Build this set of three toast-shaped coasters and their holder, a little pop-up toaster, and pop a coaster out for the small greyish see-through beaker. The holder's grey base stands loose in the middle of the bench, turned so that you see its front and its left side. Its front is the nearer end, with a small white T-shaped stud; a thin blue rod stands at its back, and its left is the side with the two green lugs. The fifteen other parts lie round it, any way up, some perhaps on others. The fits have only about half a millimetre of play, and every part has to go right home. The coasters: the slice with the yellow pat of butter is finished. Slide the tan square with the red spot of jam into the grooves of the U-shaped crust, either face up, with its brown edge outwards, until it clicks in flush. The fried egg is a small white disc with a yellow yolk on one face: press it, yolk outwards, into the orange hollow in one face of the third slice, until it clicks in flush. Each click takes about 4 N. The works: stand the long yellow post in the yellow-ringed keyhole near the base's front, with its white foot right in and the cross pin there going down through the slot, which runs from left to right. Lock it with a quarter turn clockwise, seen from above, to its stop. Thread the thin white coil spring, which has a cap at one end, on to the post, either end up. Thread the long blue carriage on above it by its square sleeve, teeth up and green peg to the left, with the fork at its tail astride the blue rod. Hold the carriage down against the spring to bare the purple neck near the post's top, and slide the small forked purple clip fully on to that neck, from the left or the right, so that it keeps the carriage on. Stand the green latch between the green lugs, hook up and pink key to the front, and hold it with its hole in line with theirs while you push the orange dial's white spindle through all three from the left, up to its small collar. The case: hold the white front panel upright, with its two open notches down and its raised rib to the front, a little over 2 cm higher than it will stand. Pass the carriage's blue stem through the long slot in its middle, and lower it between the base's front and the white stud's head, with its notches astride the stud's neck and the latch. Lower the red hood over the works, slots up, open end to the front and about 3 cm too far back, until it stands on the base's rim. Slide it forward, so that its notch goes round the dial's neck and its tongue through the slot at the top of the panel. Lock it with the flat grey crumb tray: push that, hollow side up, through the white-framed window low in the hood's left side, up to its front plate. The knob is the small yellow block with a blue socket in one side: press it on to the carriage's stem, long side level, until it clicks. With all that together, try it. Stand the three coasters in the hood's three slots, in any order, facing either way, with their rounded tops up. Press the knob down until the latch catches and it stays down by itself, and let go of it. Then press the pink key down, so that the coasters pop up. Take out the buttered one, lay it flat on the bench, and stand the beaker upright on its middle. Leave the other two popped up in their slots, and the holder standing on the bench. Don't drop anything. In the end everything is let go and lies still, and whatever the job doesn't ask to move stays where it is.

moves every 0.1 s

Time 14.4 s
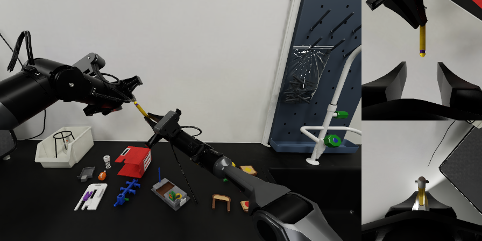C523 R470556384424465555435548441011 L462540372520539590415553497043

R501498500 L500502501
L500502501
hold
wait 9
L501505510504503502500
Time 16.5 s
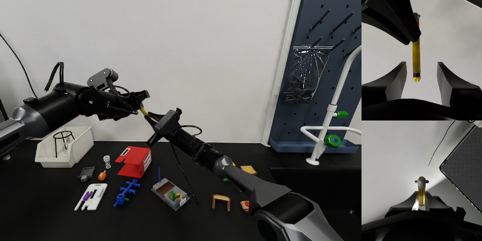C523 R471555384424465555435548441011 L465549384525534591412548507043

L503492509503501499500
L502492507503500499500
L502491507503500499500
L502492506503500499500
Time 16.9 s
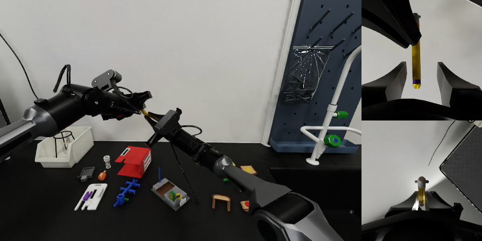C523 R471555384424465555435548441011 L466550388526533591412547507043

L502492506503500499500
L501491504503500499500
L500489501503500499500
L500487499503500499500
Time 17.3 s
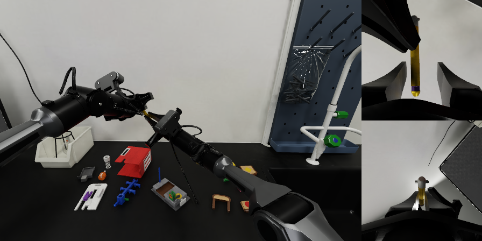C523 R471555384424465555435548441011 L466551390526534591412547507043

L499487498503500499500
L499487498503500499500
L499488497503500499500
L499489498
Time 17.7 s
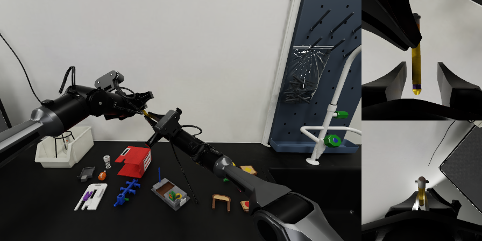C523 R471555384424465555435548441011 L466550390526533591412547508043

L499491498
L499491498
L499493498
L499495499
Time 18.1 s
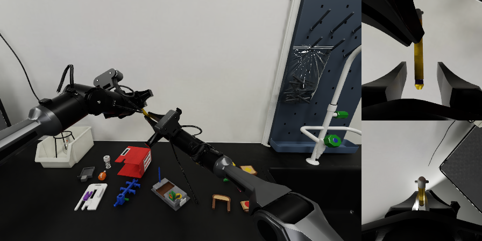C523 R471555384424465555435548441011 L466548390526531591413548509043

L500498499
L500500500
hold
hold
L500501500500500500460
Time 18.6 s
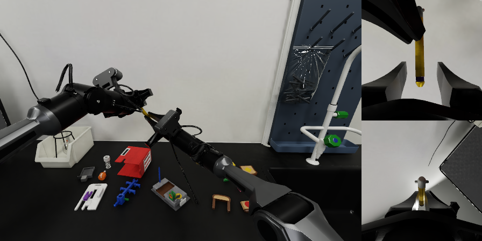C523 R471555384424465555435548441011 L466548389526531592413548509043

L500501500500500500460
L500501500500500500472
L499502500499500501489
L499502500499500501489
L499502500500500501489
L499502500
L499502501
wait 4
R500500500500500500515
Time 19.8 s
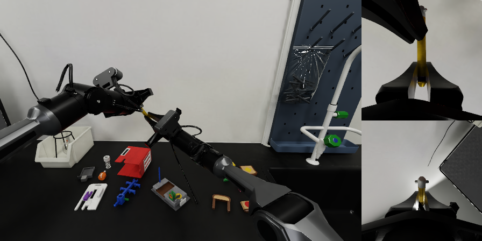C523 R470555384424465555435548441012 L467548389526530592413549509012

R500500500500500500515
R500500500500500500512
hold
L503499499
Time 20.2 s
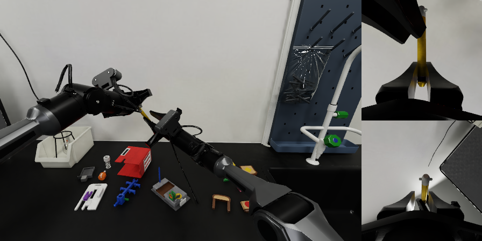C523 R471555384424465555435548441024 L465548390525531592412548508012

L503499499
L503499499
L502499499
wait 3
R511505493
R522511486
R531513481499501499500
R536512480498502499500
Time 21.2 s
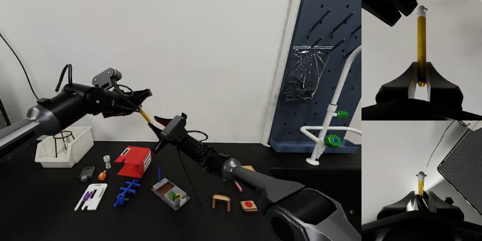C523 R477559379423467555436548440024 L465548390525531592412548508012

R536511478494503498500
R535512475491503498500
R534514474489505497500
R534516473488506497500
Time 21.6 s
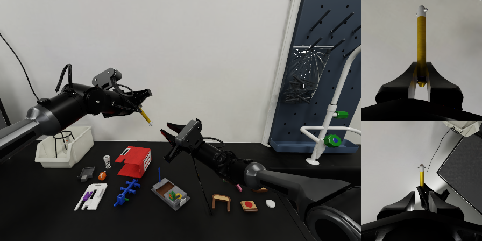C523 R488561370425475561435545438024 L465548390525531592412548508012

R525515481491505498500
R525519483488507496500 L501499499
R527524482485510495500 L502498499
R522523487486509495500 L502498499
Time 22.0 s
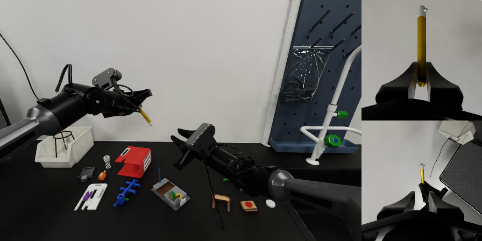C523 R496562362430485569431540439024 L466548390525531592412548508012

R523524485487509496500 L511500494499502500490
R524527481486509495500 L520502489497503501490
R523529480486508495500 L522503487497503501490
R524530480486508495500 L522508487495500503490
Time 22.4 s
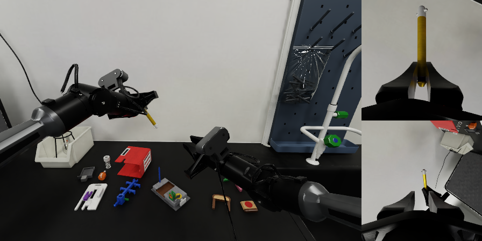C523 R505564355437496578426535442024 L471549387528533590412547510012

R525531478486508495500 L520511488494498504490
R526533477486509495500 L519515489493497505490
R527535476486508495500 L519519491493496505490
R527536476486508495500 L518525493492496506490
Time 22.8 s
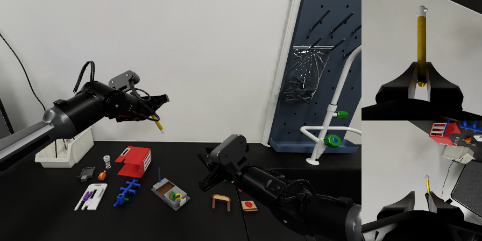C523 R514567347446505584421531447024 L478551383525538589410543507012

R527537476486508495500 L517527493492495506490
R527537476486508496500 L515528494493495507490
R527538477487507496500 L514528494494495507490
R526538477487507495500 L513527494494495508490
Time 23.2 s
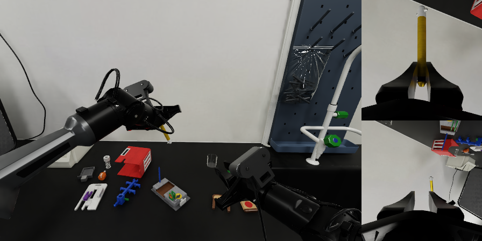C523 R526572336455516588416525453024 L485560379520546587408538501012

R516533487490504495500 L507520497495495506490
R518534487489505496500 L505521497496495506490
R521536485489506496500 L505523496496494507490
R526539480487507496500 L507526495496493509490
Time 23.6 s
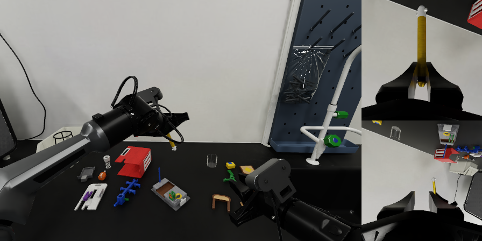C523 R533576329462522590412521458024 L490565377516549586406534498012

R517535488490504495500 L503523496496494508490
R518535488489505495500 L502523497496494508490
R521537485489506496500 L501523497497493509490
R526540481487507496500 L502526496497492510490
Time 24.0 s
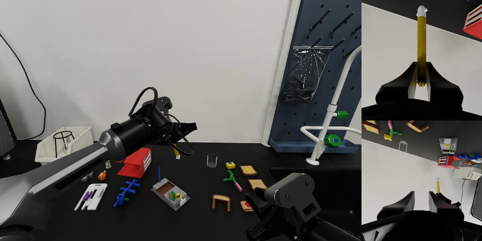C523 R540579323468527591409519462024 L493571376512552585405530495012

R518536489489505496500 L499521497497493508490
R518536489488505497500 L497522497498492509490
R521537486488507497500 L496522497499491510490
R526541481486509498500 L497525497499490511490
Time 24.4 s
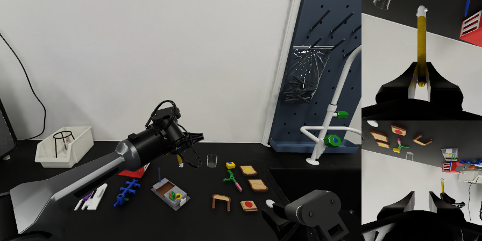C523 R548584315475533591406514469024 L497579374505554584403524490012

R519537488488506497500 L494519497499492510490
R519537488487507498500 L492520497499492510490
R522538486487508499500 L491522498499491511490
R526541483485510499500 L491526497499490512490
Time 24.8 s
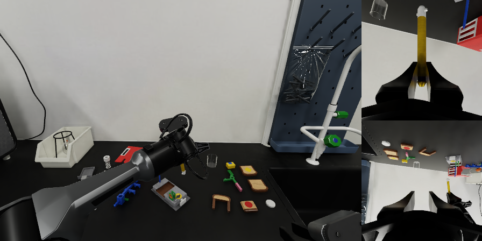C523 R555588309481537591403508477024 L500585373501555583403519488012

R528544482483512500500 L491532497497492513490
R526544482483512500500 L490532497497494512490
R523541486484510499500 L488526498497494511490
R518540490486508498500 L485521498497494511490
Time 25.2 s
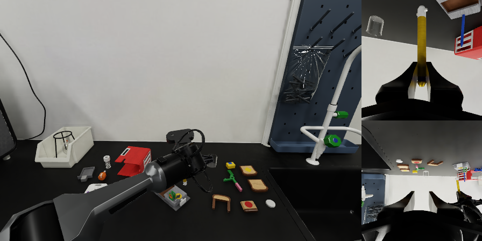C523 R563595301491543590401500490024 L502595372496558581402513486012

R515536494489506497500 L484517498498495510490
R513536496490505496500 L483513498498495510490
R511533497491504495500 L482510499499494509490
R510530498491503495500 L483509499499494509490
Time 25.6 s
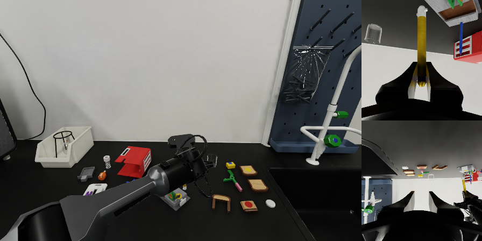C523 R567600298496544589400496497024 L503600372495560580401509486012

R508528499491502495500 L483508499499495509490
R508527500491502495500 L483507498499495509490
R508527499490502495500 L483506498500495509490
R508527499490502495500 L483507498499495509490
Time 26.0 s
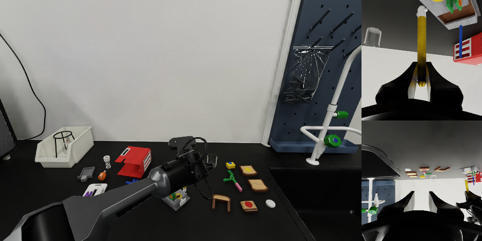C523 R568603297498544590400496500024 L503602372494561579401508486012

R508526500490502495500 L483507498499495509490
R506524501491501495500 L482505499500494509490
R505522502491500495500 L483503499500495508490
R504520502491500495500 L483501499500495508490
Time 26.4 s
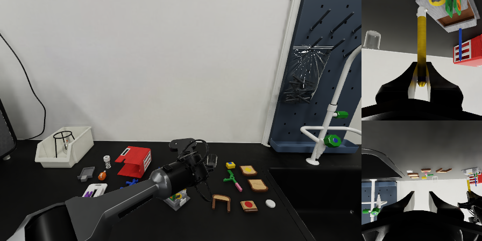C523 R569604297499545589400496501024 L503604372494561579401507486012

R504519503491500495500 L482500499500494508490
R504519503491499495500 L482500499500494508490
R503519503491499495500 L484500498500495507490
R503517503491499495500 L488499499500496505490
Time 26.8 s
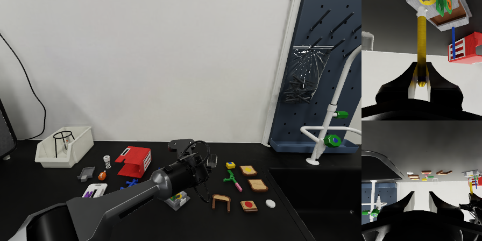C523 R569606297500547588400498501024 L500604372488560579401502483012

R502513502493500497500 L493499499500498503490
R502509502495500498500 L496499499
R501506501497500499500 L498500499
R501504500
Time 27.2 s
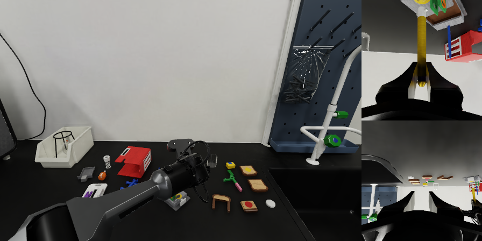C523 R570608297501551586400500501024 L498604371486560579402500482012

R500502500
hold
hold
hold
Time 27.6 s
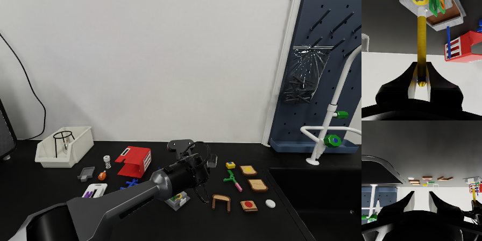C523 R570609297501551586400500501024 L498604371486560578402500482012

hold
L500498500
L500498500
hold
hold
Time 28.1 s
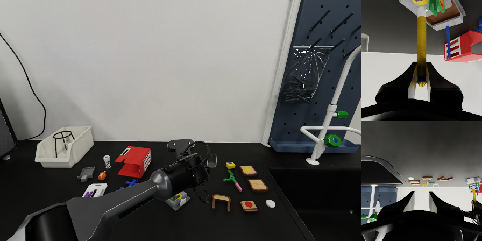C523 R570609297501551586400500501024 L498604371486560578402500482012

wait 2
R511500497503506500500
R522500495505513501500
R530499493507518501500
R533498492507519500500
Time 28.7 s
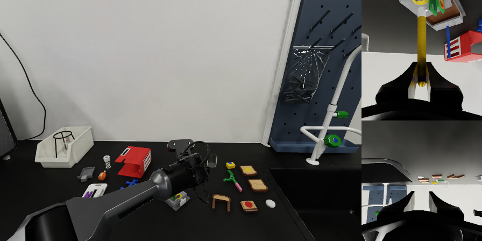C523 R577609296513547587401500515024 L498604371486560578402500482012

R533498492505520500500
R533498491502520501500
R522498494501514501500
R520498494500513501500
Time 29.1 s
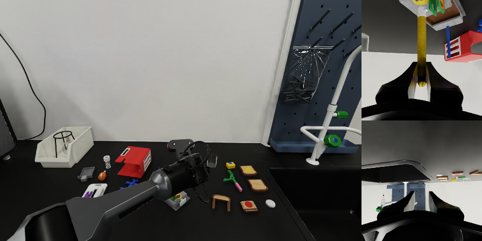C523 R586609294530546584406499534024 L498604371486560578402500482012

R519498494498512501500
R520498494498512502500
R513498497498508501500
R512497497498507502500
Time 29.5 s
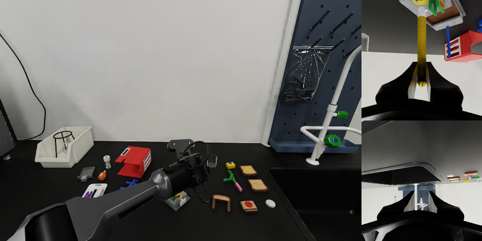C523 R591610293538548579410498544024 L498604371486560578402500482012

R511496498498506501500
R511495498498507502500
R511496498498506501500
R511496497499506501500
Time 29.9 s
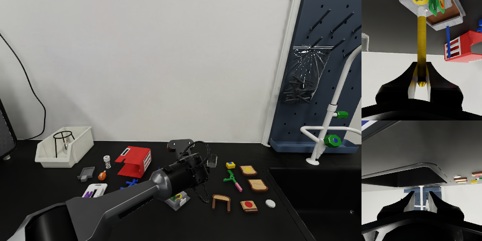C523 R595610292543551575414498551024 L498604371486560578402500482012

R510496497499506501500
R509496498499505501500
R506495499499503501500
R504495500
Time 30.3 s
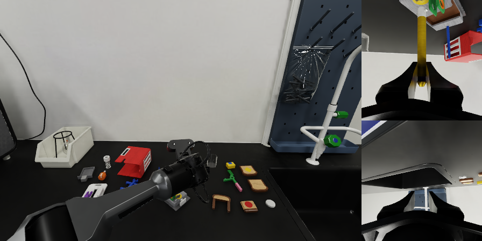C523 R597610291546553572416498554024 L498604371486560578402500482012

R502495500
R501496500
R501496500
R501496500
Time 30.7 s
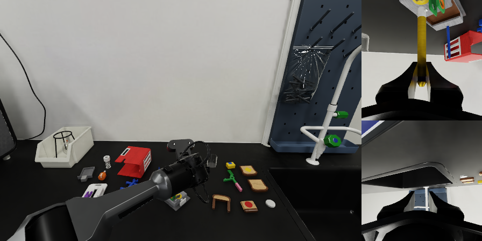C523 R598609291546552572416498555024 L498604371486560579402500482012

R501498500
hold
hold
hold
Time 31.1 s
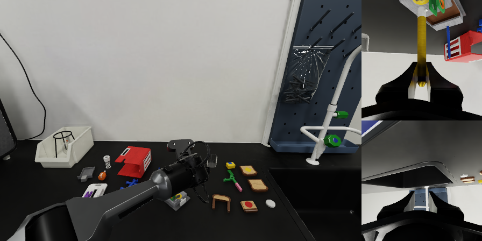C523 R598609291546552572417498555024 L498604371486560579402500482012

hold
L501503500502501500490
L501505501503503500490
L502507501504504500490
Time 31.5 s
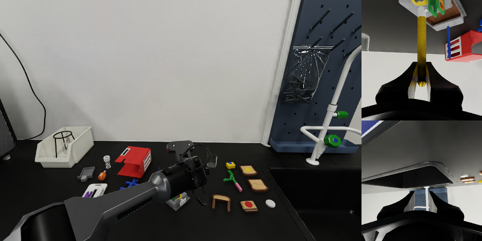C523 R598609291546553571417498555024 L498605371487559580401500484012

L502507501505505500490
L501504501504503500490
hold
hold
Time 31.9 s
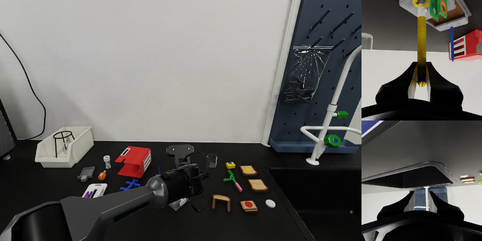C523 R598609291546553571417498555024 L498606372490556583401501488012

hold
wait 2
L499503499
L499506500
L499505500
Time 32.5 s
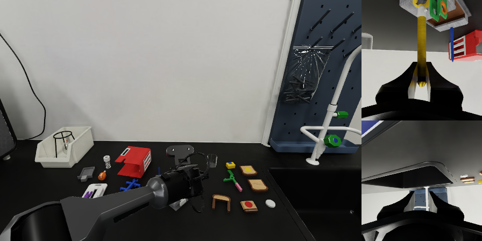C523 R598609291546553571417498555024 L498607371490555583401501487012

L500503500
L501502500
L501502500
L500502500
L500502500
L500502501
L500502501
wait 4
L499502501500501501490
L499503502500502501490
L499504502500503501490
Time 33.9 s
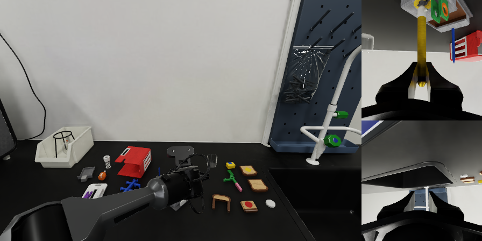C523 R598609291546553571417498555024 L499607372491555583401501488012

L498504501500504501490
L498503500500503500490
L498501501
L498501501
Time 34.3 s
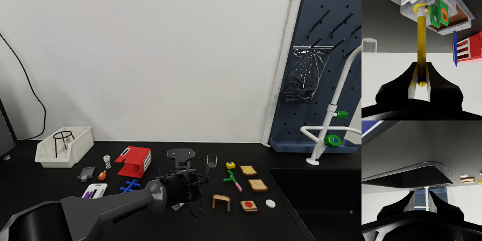C523 R598609291546553571417498555024 L499609372493555583400499492012

L498500500
L498501500
L498502500
L498503500
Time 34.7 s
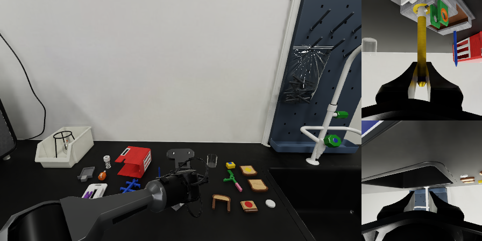C523 R598609291546553571417498555024 L499609372494555583400500493012

L499504500
L498505500
L498506500
L499507499
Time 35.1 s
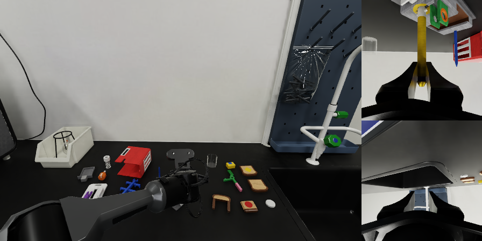C523 R598609291546553571417498555024 L499609372494554584400500493012

L500508499
L500510499
L500512499
L499513499
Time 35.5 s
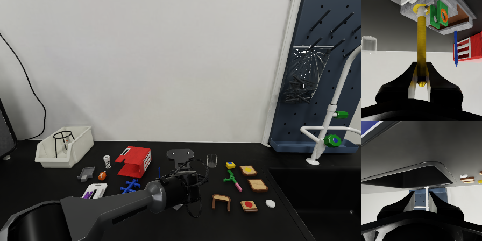C523 R598609291546553571417498555025 L499609372494554584400501492012

L499515499
L499515499
L498514498
L498514498
